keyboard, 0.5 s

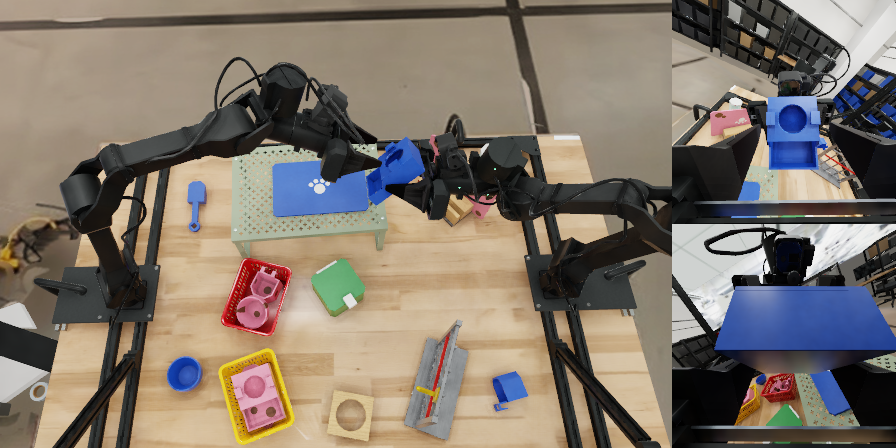R 86 744 443, -100 -7 2, -2 47 88, 74. L 53 696 466, 95 30 -12, 3 -46 -89, 78. Camera 1020, -1 90 43, 100 2 0

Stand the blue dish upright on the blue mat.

R> x41 L> d17 f5 s2
